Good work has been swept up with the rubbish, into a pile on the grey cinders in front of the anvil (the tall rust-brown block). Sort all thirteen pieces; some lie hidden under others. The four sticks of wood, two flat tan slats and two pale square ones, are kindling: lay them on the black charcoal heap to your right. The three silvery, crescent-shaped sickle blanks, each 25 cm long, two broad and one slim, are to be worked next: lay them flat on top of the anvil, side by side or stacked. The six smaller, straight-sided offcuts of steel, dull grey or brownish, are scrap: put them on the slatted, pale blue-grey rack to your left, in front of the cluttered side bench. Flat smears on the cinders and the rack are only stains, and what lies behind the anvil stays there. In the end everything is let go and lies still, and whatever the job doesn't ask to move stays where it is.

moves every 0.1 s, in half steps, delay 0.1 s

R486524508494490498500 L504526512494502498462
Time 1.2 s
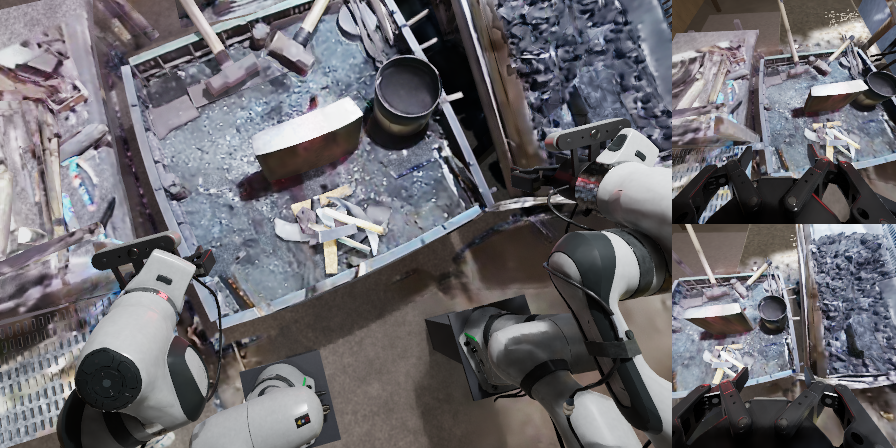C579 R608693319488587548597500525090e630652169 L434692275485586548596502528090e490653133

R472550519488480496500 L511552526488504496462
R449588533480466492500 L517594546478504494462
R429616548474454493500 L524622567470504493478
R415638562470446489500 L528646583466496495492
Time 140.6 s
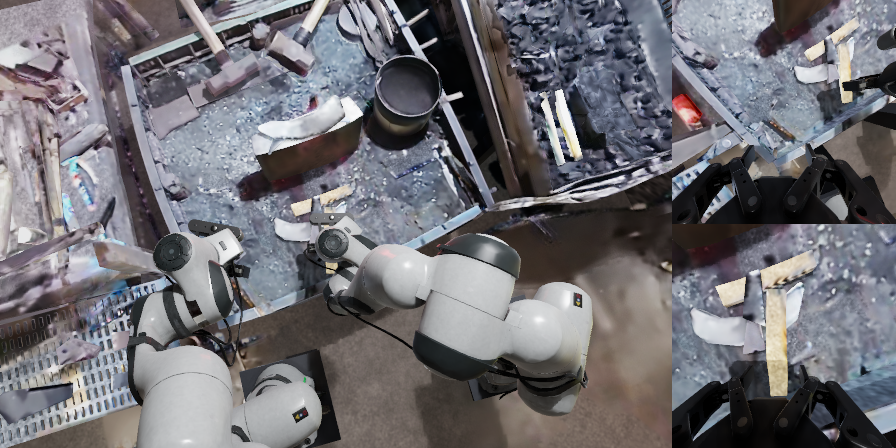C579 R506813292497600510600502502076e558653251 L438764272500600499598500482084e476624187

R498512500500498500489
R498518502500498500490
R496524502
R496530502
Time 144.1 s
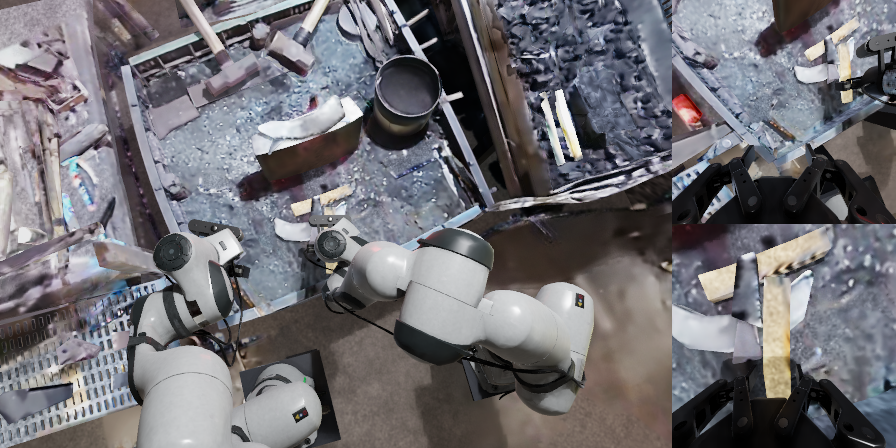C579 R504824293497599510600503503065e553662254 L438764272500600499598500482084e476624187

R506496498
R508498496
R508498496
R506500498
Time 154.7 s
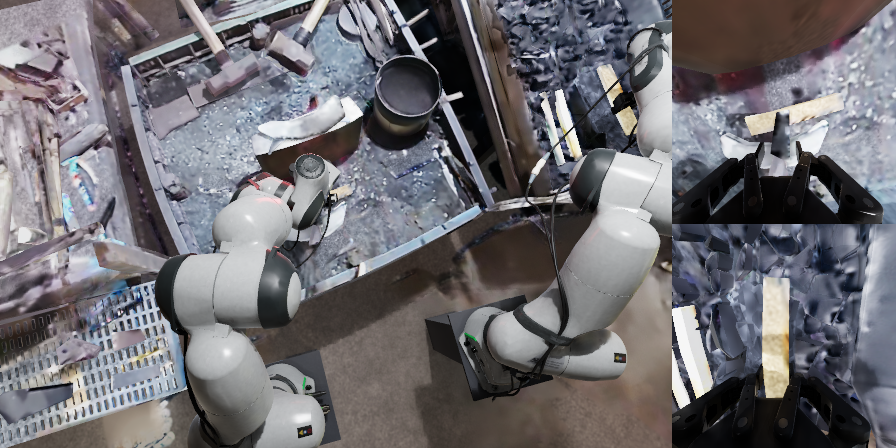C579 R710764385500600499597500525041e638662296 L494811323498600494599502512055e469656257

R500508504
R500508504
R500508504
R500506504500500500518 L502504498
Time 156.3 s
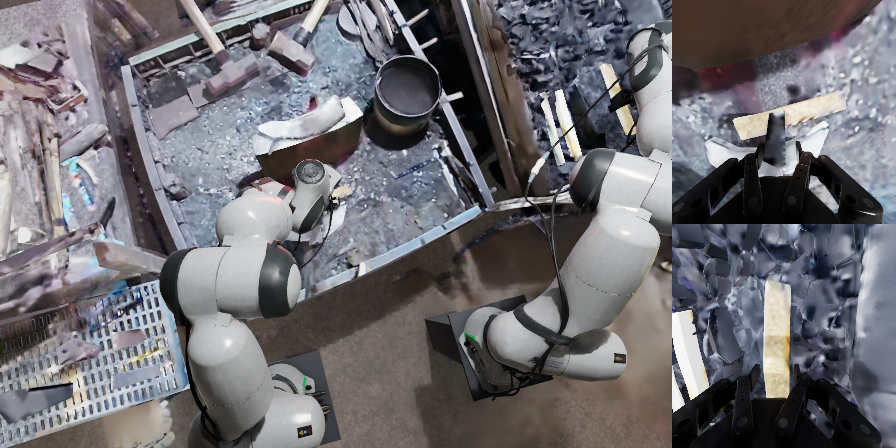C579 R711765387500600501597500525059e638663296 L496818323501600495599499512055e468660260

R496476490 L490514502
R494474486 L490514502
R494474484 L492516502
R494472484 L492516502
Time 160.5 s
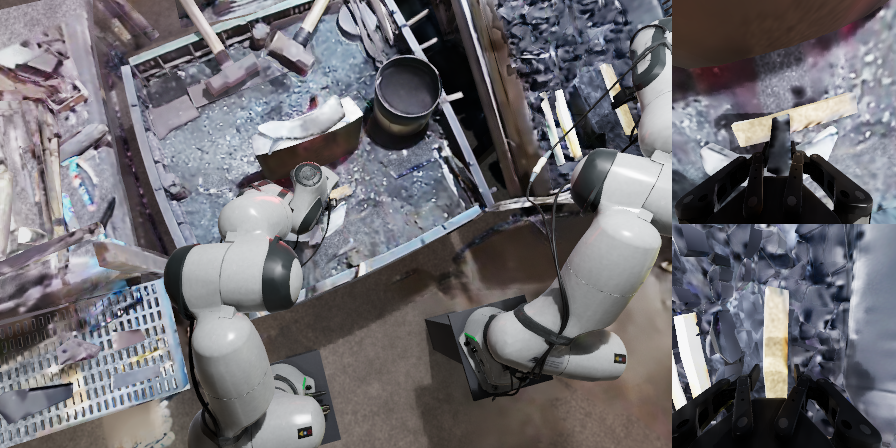C579 R711762388501600502597499525059e638663296 L494822323501600496599499512037e469662261

L500376496504498500490
L498360492504498502490
L496358486504498502490
L494394480
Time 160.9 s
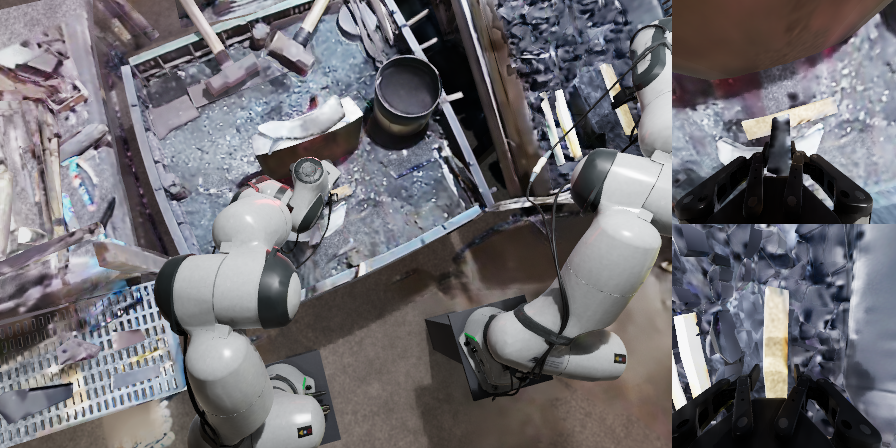C579 R711762388501600502597499525059e638663296 L495808325501600500599499511037e469654255

L494432480
L496464482
L498484486494498498490
L500490490494498498490
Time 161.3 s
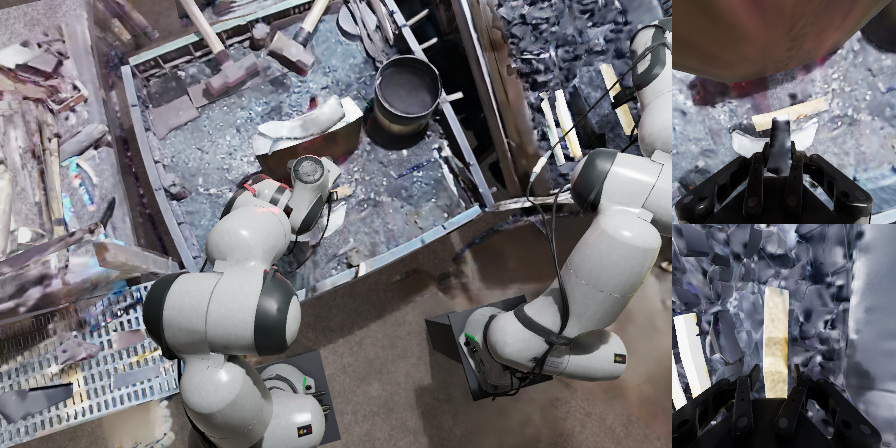C579 R711762388501600502597499525059e638663296 L494799324499600502599501511037e469647248

L502490494494496498490
L502488498
L500488502
L500490506
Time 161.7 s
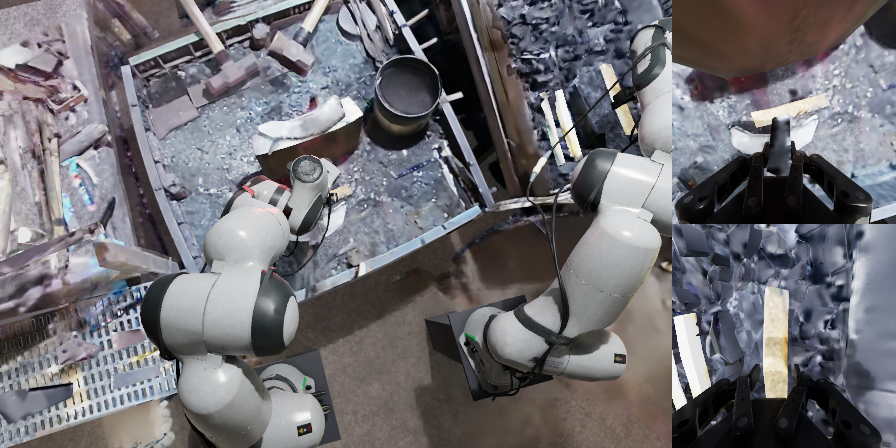C579 R711762388501600502597499525059e638663296 L494799322500600499599500512037e469646248

L498492508
L500496506
hold
hold
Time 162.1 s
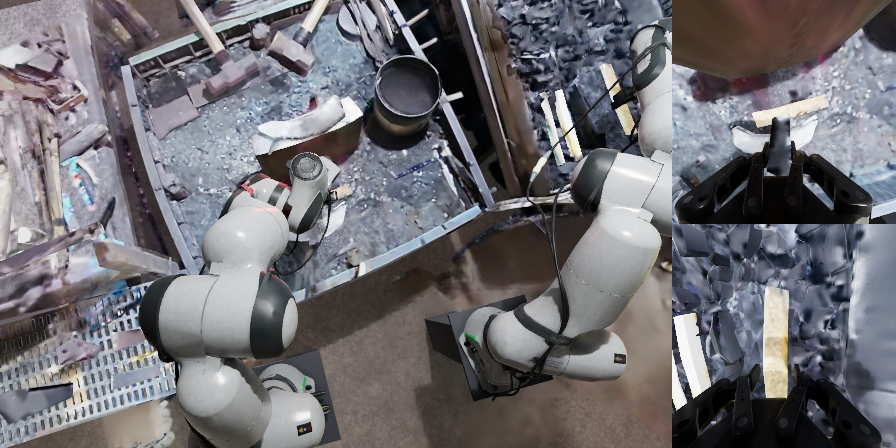C579 R711762388501600502597499525059e638663296 L494797323500600499599500513037e469646247

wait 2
R500470500 L486486482500496500490
R498440500 L469468467500490500490
R468406489500494500500 L441440437502480500490
R435380475500488502500 L418414412502474500490
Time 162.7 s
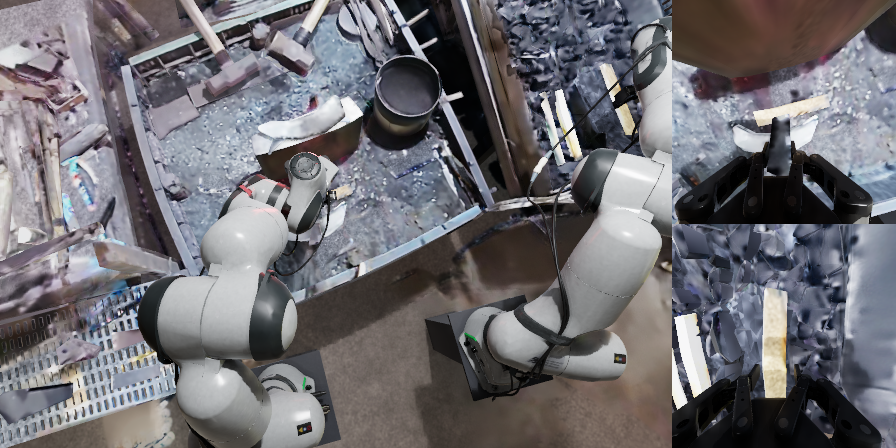C579 R712760388502600502597498525059e638661295 L493796322501600499599500516037e468644245

R381404455498476504500 L399392388502468502490
R338440434496468506500 L391380376502466504490
R310480416494462506500 L389376368502466506490
R304506408496458506500 L391378368502466506490
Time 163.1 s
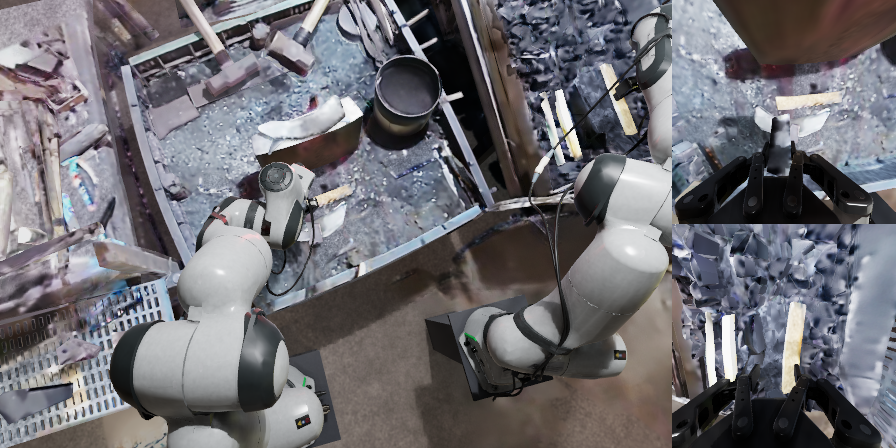C579 R699747386503600502594497535059e632651288 L480783310503600498595498532037e468634229

R306516406498456506500 L393380370504466506490
R312516404500456506500 L393382374504464506490
R318512406500456506500 L391384378504464508490
R322508406502458506500 L389386380506464506490
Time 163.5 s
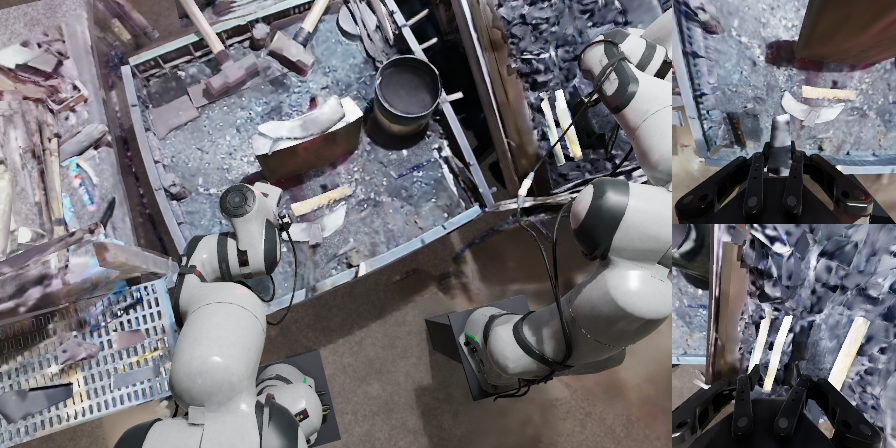C579 R671749377502600500585498553059e622638275 L465766293503600497588499548037e475625204

R324508410502458506500 L387394380506462506490
R326508412502458504500 L385404379506462504490
R328514418500460504500 L381420375506460504490
R330518422500460504500 L379432373506460504490
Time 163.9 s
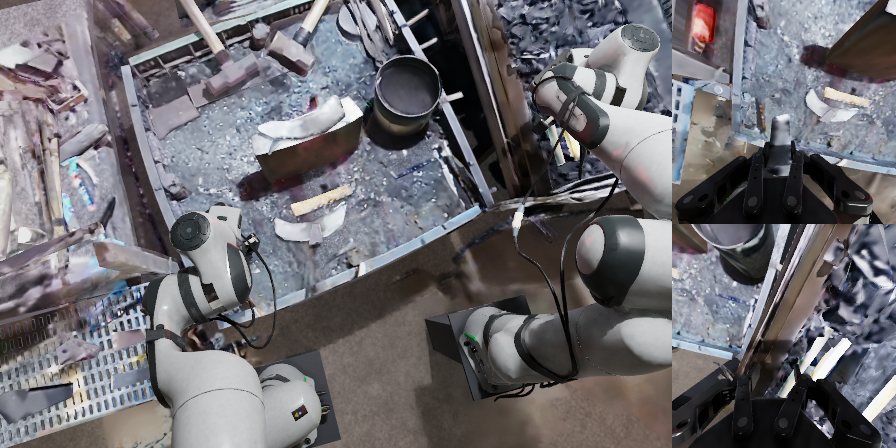C579 R644752366501600500572499570059e618631263 L449751275502600497577500564037e485626180

R332524428500462502500 L375450369506462506490
R334530432500464502500 L369464365504462508490
R337536438500464502500 L365478363502464508490
R339540442500464502500 L363490361500464508490
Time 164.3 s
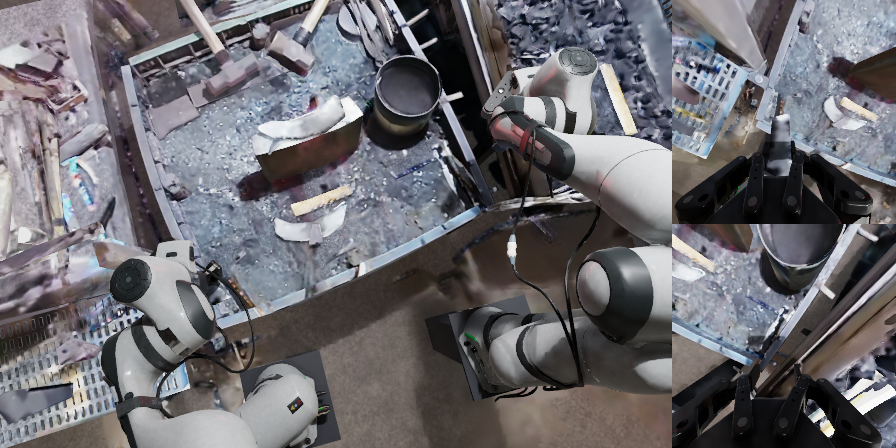C579 R617756358501600500555500583059e615628256 L432744257503600500562498578037e494631167

R341546448500464500500 L361496365500464508490
R343548451500464500500 L357502369498464506490
R345556457500464500500 L347504383498462506490e469476543
R347564463500466500500 L336508396498462508490e435462557
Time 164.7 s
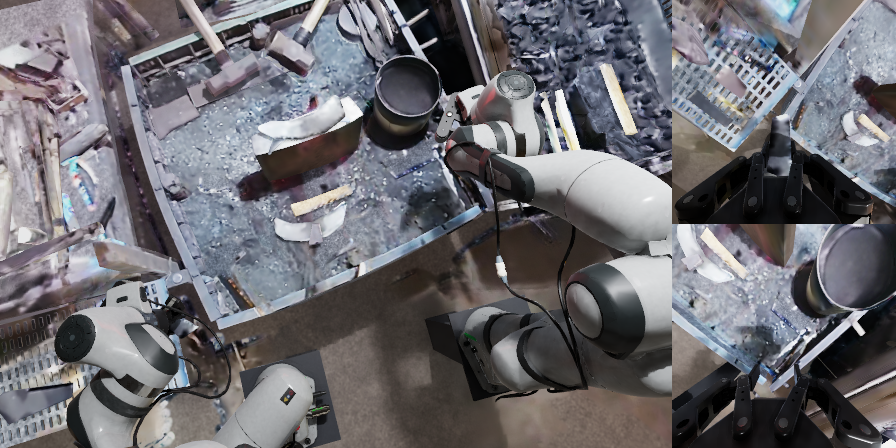C579 R591762350500600500537500593059e611628255 L414744238503600501546497589037e499633168

R347572469498466500500 L318512420496462508490
R345576473498466500500 L304520434494464506490
R343578477498466500500 L293528449490464504490
R342576484498466498500 L285534457490464504490
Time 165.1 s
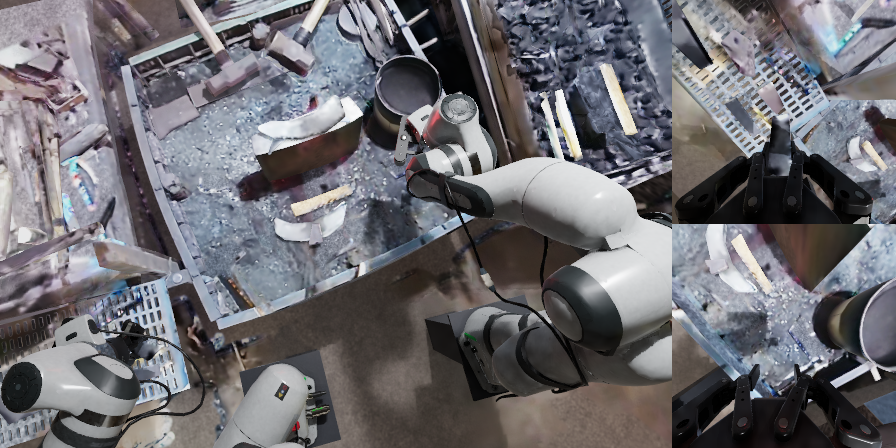C579 R566771343500600501517499599059e603631259 L393743226500600505528495596037e492629175

R340576488496466498500 L279538461488464504490
R340576490498466498500 L279538465490462504490
R338578492498466498500 L283538469492458504490
R338580492498466498500 L285536471494458504490
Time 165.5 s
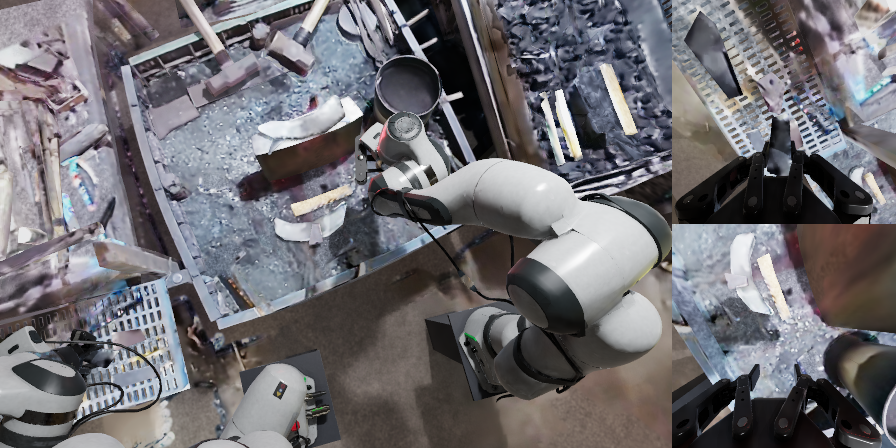C579 R541780338499600501497499600059e592637265 L366746221498600503512497599037e469625187

R340580492498466498500 L289534471494458504490
R342580494498468498500 L293534469492458506490
R356580497500472498500 L305534468492460506490
R368582499500474496500 L319534470492464504490
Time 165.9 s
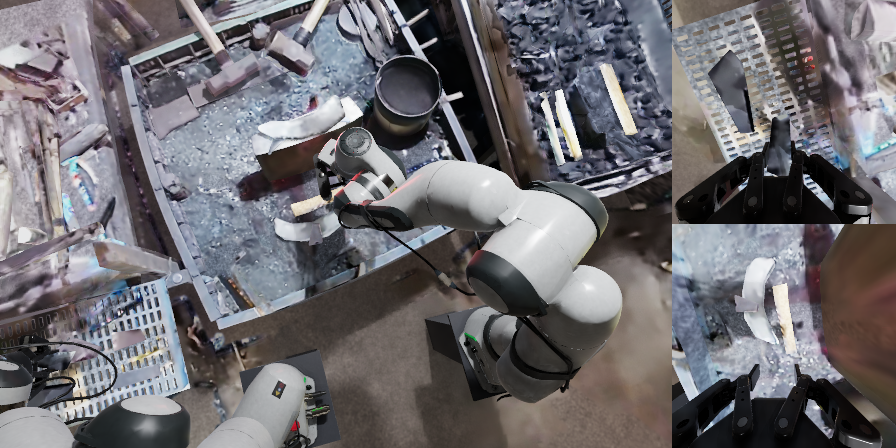C579 R516790334499600500479499598059e581646272 L340749218496600503494497600037e448628198

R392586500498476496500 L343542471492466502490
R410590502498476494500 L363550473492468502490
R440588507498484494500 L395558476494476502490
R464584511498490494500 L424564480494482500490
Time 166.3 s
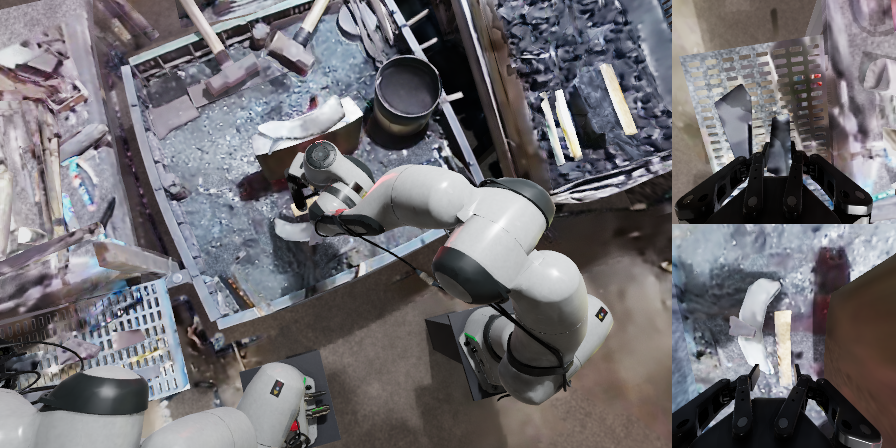C579 R499801331498600501466498594059e571657276 L320754216494600501480498598037e432636205

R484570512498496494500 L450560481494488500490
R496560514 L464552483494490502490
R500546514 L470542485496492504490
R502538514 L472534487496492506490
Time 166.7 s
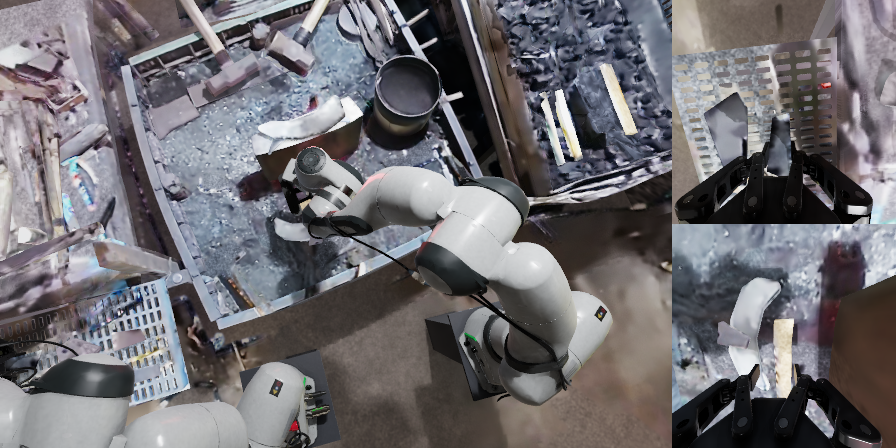C579 R495810331499600500464500593059e566665279 L315762215496600500477499597038e424641208

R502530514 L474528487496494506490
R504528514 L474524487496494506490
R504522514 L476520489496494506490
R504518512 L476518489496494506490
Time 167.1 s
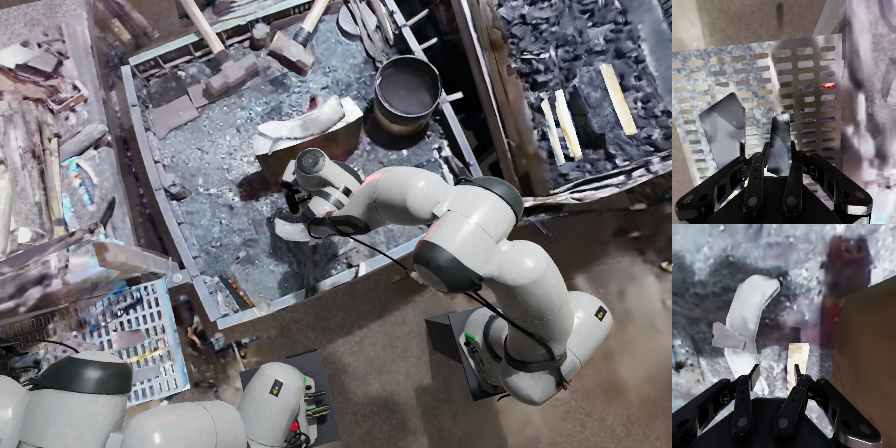C579 R495813331499600499464500593059e565668280 L315765215496600500477499597038e423642208

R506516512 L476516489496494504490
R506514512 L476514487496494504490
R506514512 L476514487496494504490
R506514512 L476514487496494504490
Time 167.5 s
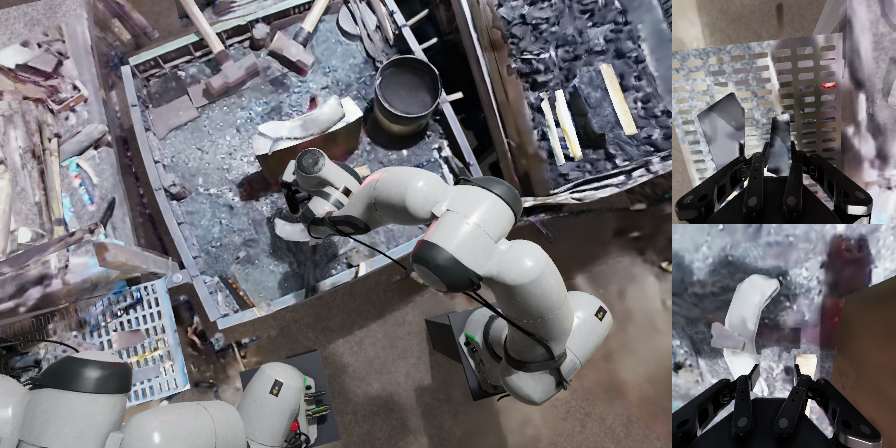C579 R495814331499600499464500593059e565668280 L315765215496600500477499597038e423643208

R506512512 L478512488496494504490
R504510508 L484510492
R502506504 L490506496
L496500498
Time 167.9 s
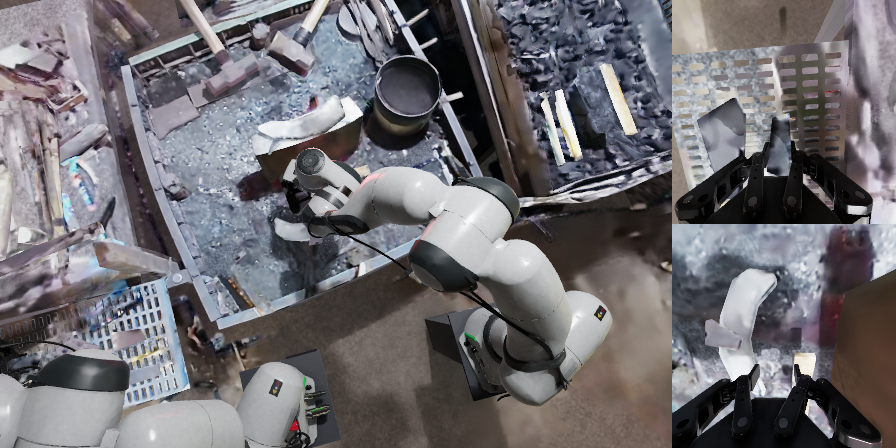C579 R495815333500600500464500593059e564670280 L312767214495600499474500597038e421644209

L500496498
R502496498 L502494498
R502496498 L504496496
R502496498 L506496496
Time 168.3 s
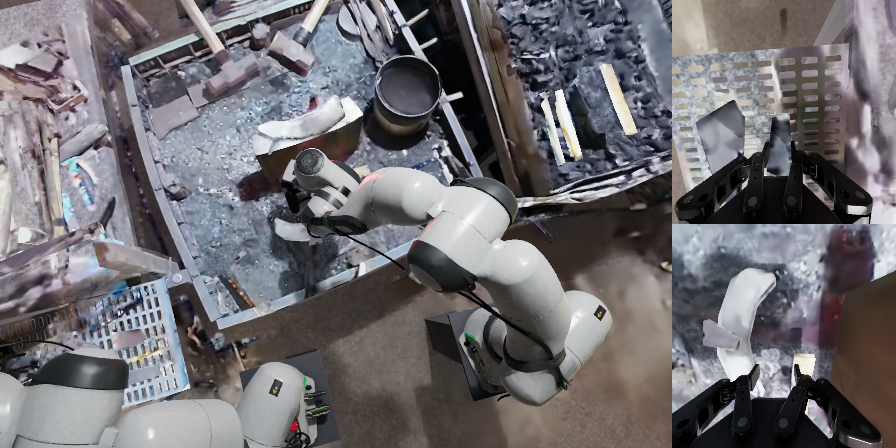C579 R495816333500600500464500593059e564670280 L311767214494600498474500596038e420645209

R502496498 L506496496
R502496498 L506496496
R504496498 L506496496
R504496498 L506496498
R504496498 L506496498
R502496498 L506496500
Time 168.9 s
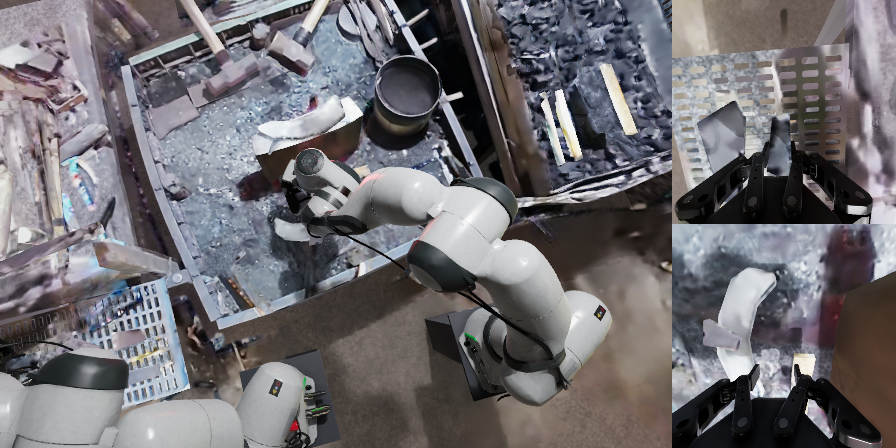C579 R495816333501600500463500593059e564670280 L311767214494600498474501597038e420645209

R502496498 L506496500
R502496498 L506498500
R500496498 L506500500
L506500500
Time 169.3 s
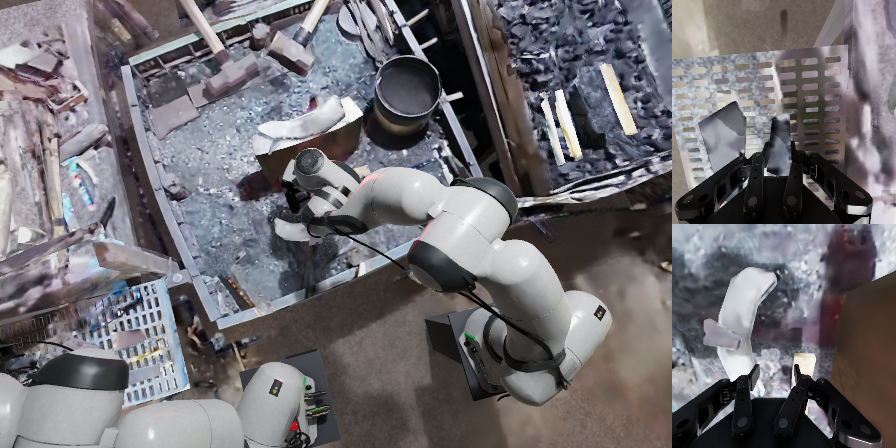C579 R495816333501600500463500593059e564670280 L311767214494600498474501597038e421645209

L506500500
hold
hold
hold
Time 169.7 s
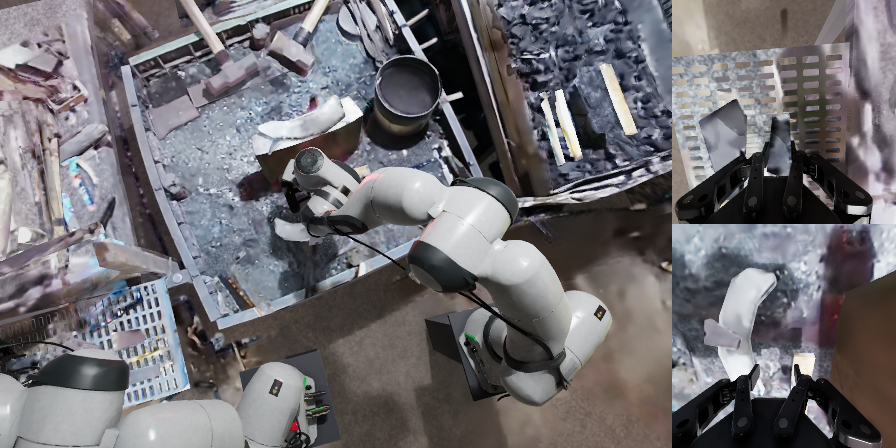C579 R495815333501600500463500593059e564670280 L312767213494600498474501597038e421644209

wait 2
R526498509500500504500
R551496523502500508500
R585494542504502512500
R609490558506504516500
R619488561506504518500
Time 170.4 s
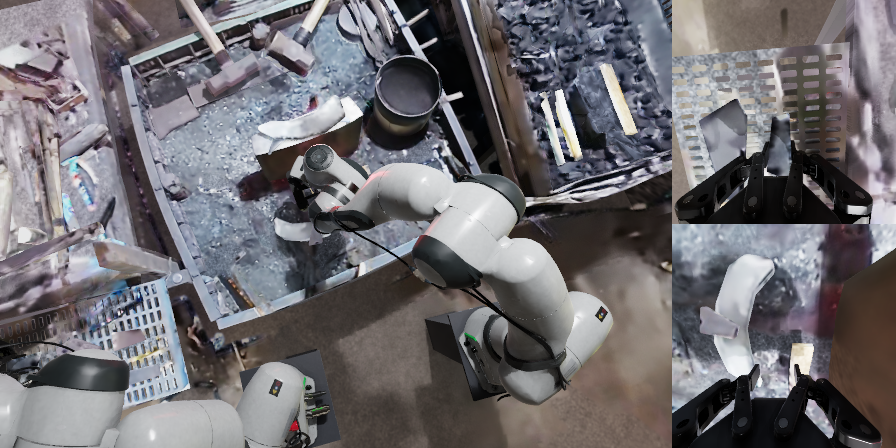C579 R502815337499600501463499593059e568668282 L312766213494600498474501597038e421644209

R617488559506504520500
R597490550504504520500
R579492544504502518500
R555494535504502516500
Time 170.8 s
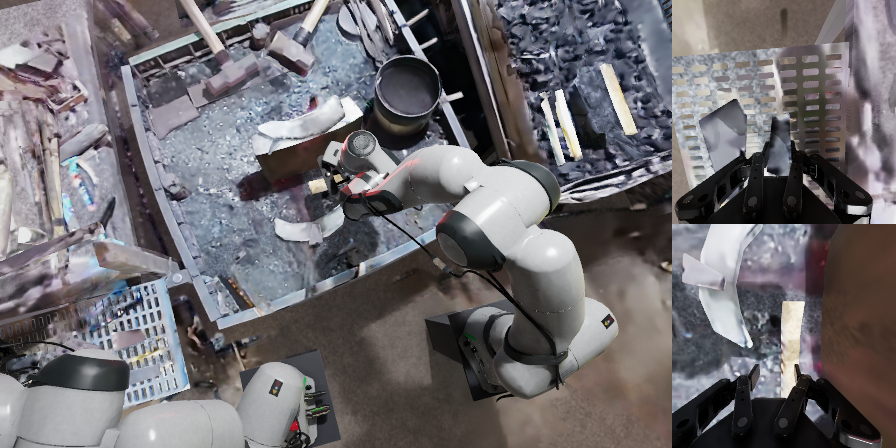C579 R521815348492600504465493594059e578664288 L312766214494600498474501597038e421644209

R539496531504502516500
R523498524504502514500
R514498520504502512500
R508500516504502510500
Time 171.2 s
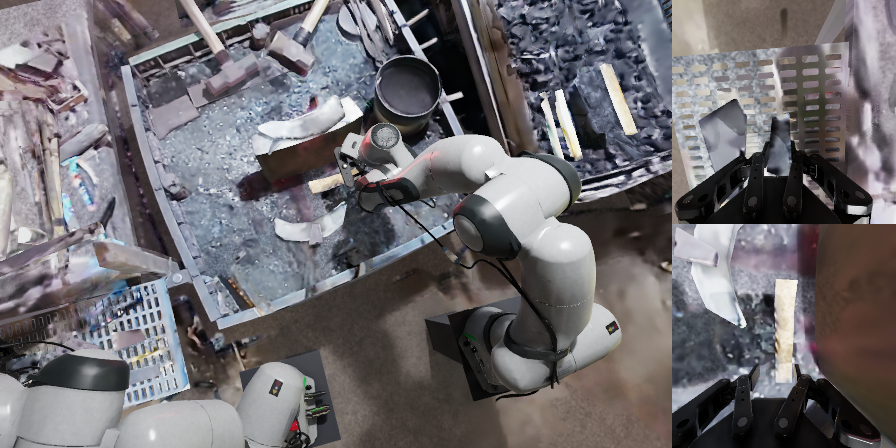C579 R529815354488599506466490594059e585664292 L312766214494600498474501597038e421644209

R504500512502502510500
R500502510502502508500
R500504508502502508500
R496504506502502508500
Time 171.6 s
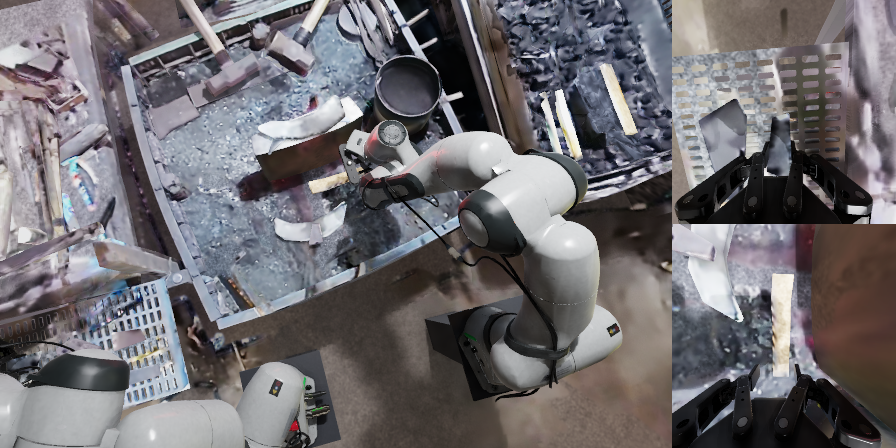C579 R531814356486599506467490594059e587663293 L312766214494600498474501597038e421644209

R494504502502502508500
R492504500502500508500
R490504500502500508500
R490504500502502506500
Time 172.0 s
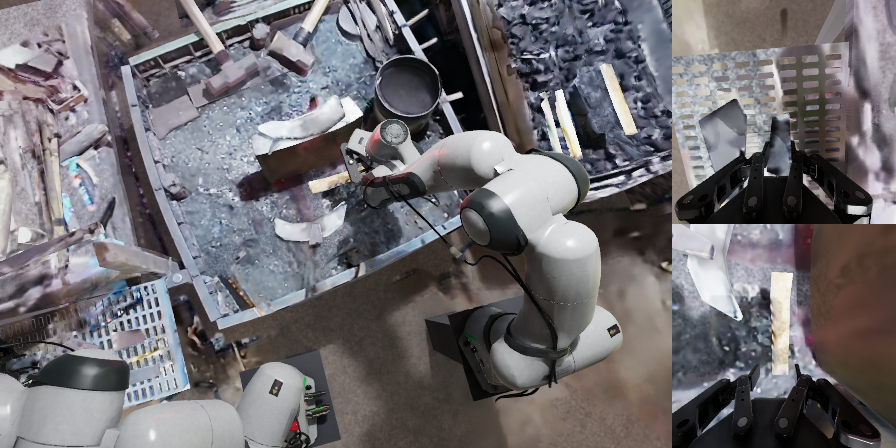C579 R532814357486599506467489594059e588663293 L312766214494600498474501597038e421644209

R492504502502502506500
R494506500
R496506500
R498506500
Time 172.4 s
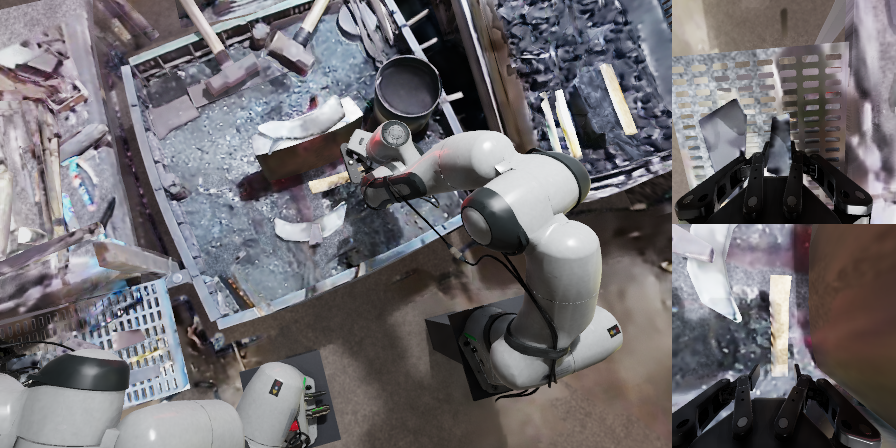C579 R531814357484598507468488594059e589664294 L312766214494600498474501597038e421644209

R498504502
R498502502
hold
hold
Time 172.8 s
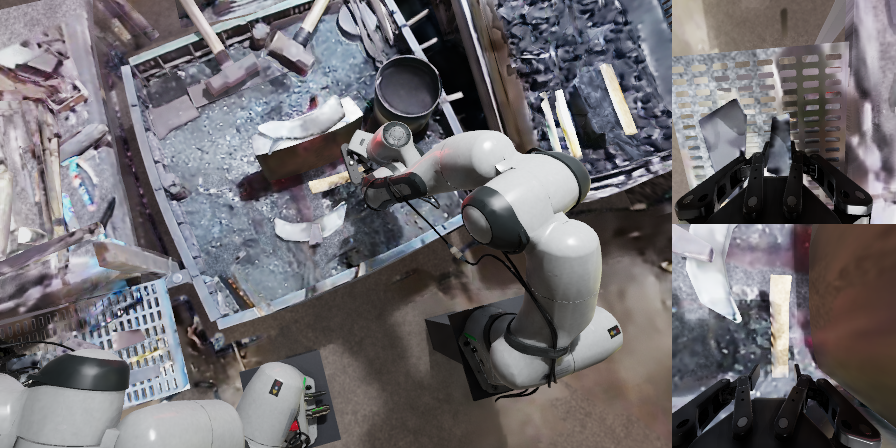C579 R531815356483598507468488594059e589664294 L312766214494600498474501597038e421644209

hold
hold
hold
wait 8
R500508500 L498500500500500500518
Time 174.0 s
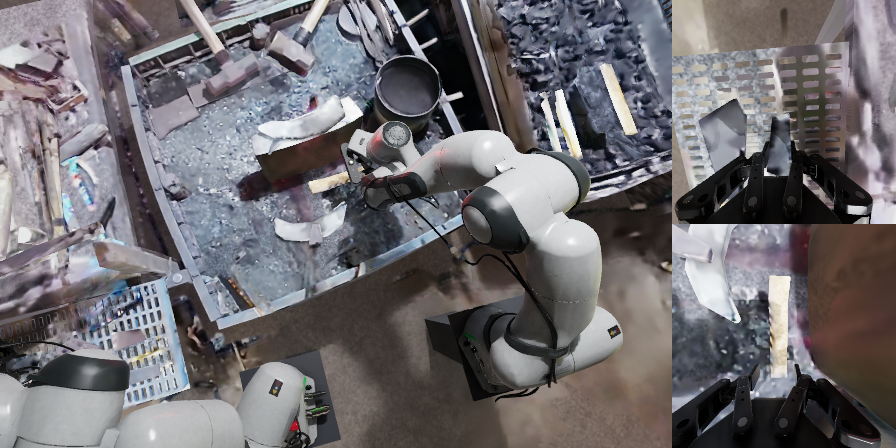C579 R531815357483598507468487594059e589664294 L312766214494600498474501597038e421644209

R498514500 L498500500500500500518
R498520500 L498500500500500500518
R498522502 L500502500500500500513
R498524504 L502504500
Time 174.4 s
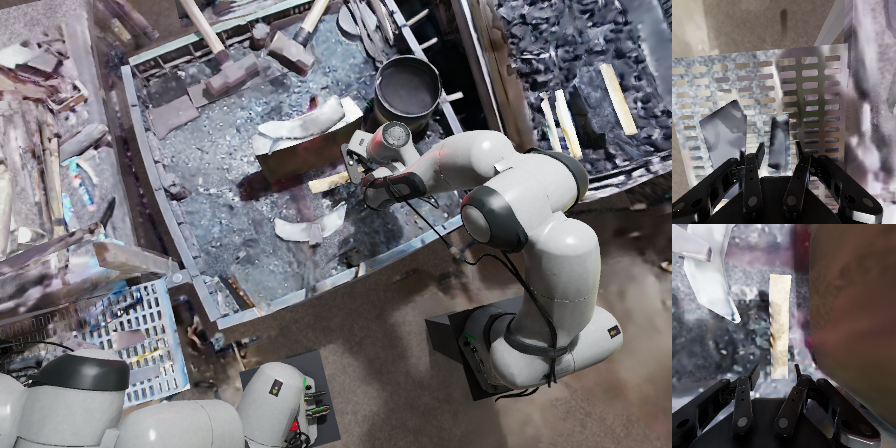C579 R531816356483598507468488594059e589665295 L311766214494600498474500597055e421644209

R496522506 L502504500
R496522506 L502504500
R496518506 L502504500
R496516506 L502504500
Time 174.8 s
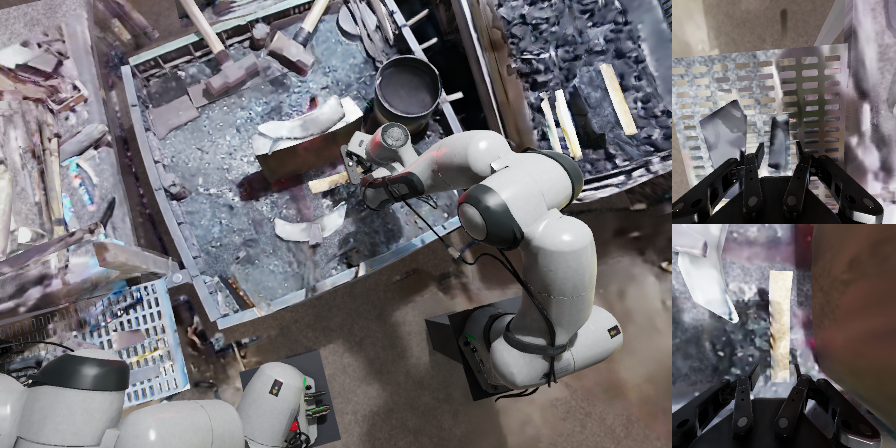C579 R530819356483598506468489594059e588667296 L312766214494600498474501597055e421644209

R496514506 L502504500
R496514506 L502504500
R498512506 L502504500
R498512506 L502504500
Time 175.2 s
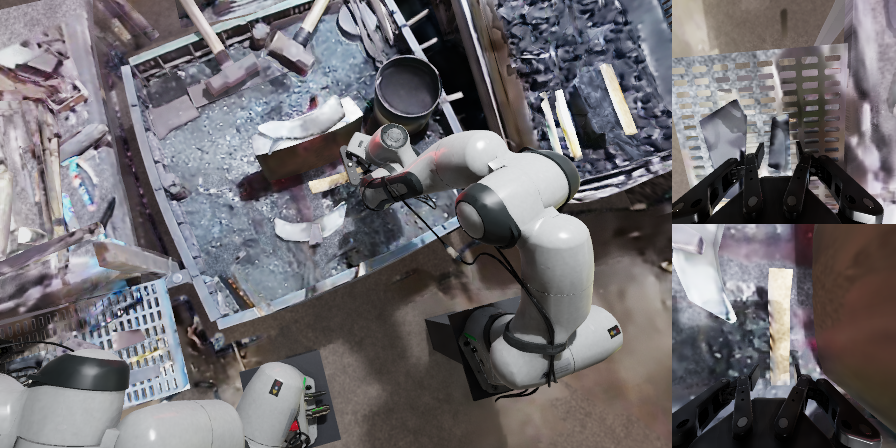C579 R530821357483598506468489594059e588669297 L312766214494600498474501597055e421644209

R498512506 L500504500
R498512506
R498514506
R498514506
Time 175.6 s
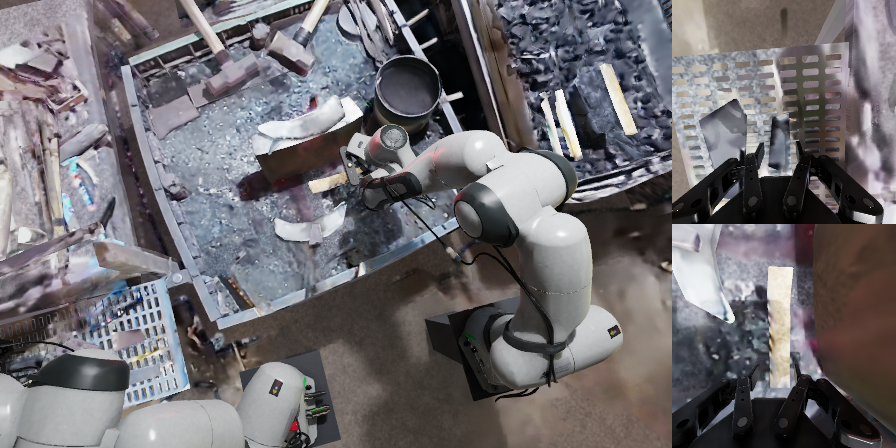C579 R530823357482598506469489594059e588670297 L312766214495600498474501597056e421644209

R498514506
R498510508
R500508508
R500504508
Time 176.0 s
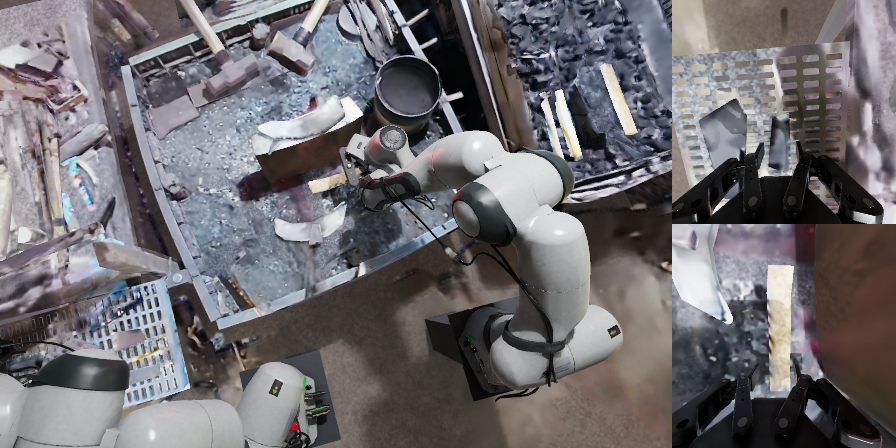C579 R529824357482598505469489594059e587672298 L312767213495600498474501597056e421644209

R502502506
R502502506
R502502506
R502502504
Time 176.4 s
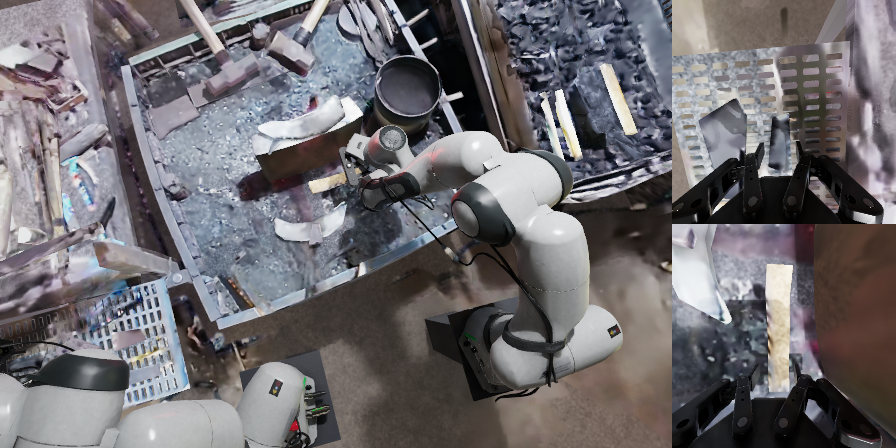C579 R529824357482598506468489594059e587672298 L312767213495600498474501597056e421644209

hold
R500500500502500500460
R502500500500500500460
R502500500500500500460
